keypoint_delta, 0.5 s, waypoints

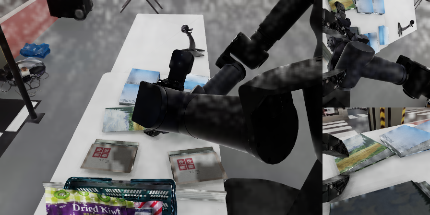R -71 735 787, -65 62 44, 51 79 -35, 38. L 85 486 611, 36 60 72, 90 0 -44, 68. Camera 764, 0 63 78, 100 0 0

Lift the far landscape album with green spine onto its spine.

R499475494490471508486486511 L500500500504500498496500502
